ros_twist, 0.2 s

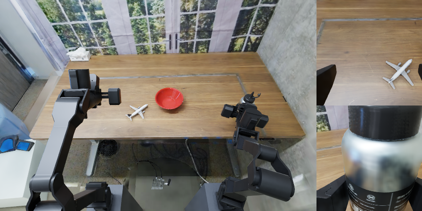R 374 -394 146, 89 -38 -23, -39 -92 -1, 50. L 351 248 288, 77 0 -63, 0 -100 0, 86. Camera -112 6 795, 62 1 -79, -1 -100 -3

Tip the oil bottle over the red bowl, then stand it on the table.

right_twist: {linear: {x: -0.018, y: -0.033, z: -0.109}, angular: {x: 0.01, y: -0.01, z: 0.00}}
right_gripper: {position: 0.044}
left_twist: {linear: {x: 0.000, y: 0.000, z: 0.000}, angular: {x: 0.00, y: 0.00, z: 0.00}}
left_gripper: {position: 0.086}
